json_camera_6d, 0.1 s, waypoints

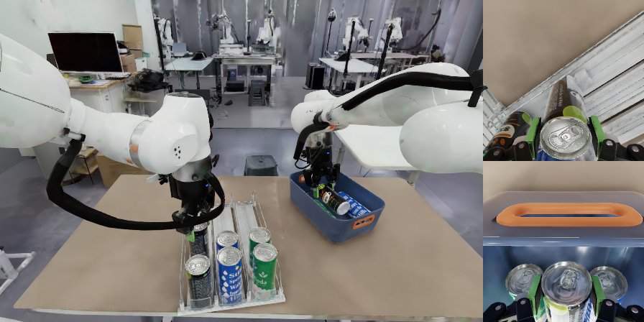R 288 111 920, 12 98 17, 92 -17 36, 53. L -111 176 671, 0 89 46, 45 -41 79, 54. Camera 590, 0 -88 -47
{"right": {"position": [0.288, 0.111, 0.920], "rotation": [-0.380, -0.110, 0.918, 0.917, -0.175, 0.359], "gripper": 0.053}, "left": {"position": [-0.111, 0.176, 0.671], "rotation": [-0.892, -0.210, 0.400, 0.452, -0.406, 0.794], "gripper": 0.054}}

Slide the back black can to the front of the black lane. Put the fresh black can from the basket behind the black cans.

{"right": {"position": [0.287, 0.096, 0.910], "rotation": [-0.379, -0.097, 0.920, 0.916, -0.179, 0.358], "gripper": 0.013}, "left": {"position": [-0.114, 0.164, 0.685], "rotation": [-0.876, -0.228, 0.424, 0.482, -0.409, 0.775], "gripper": 0.014}}
